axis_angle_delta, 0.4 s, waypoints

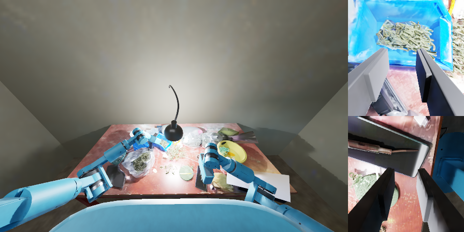R 370 -184 102, 1 -1 -100, -100 0 -1, 24. L 673 158 119, 48 -30 -83, -53 -85 0, 29. Base. Camera 53 0 798, 83 0 -55, 0 -100 -1

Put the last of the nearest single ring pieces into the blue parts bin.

right position: 0.0 0.0 0.0; rotation: -0.04 -0.53 0.84 0.1; gripper: 2.4
left position: -0.9 0.9 0.2; gripper: 2.9
base: 0.0 0.0 0.1
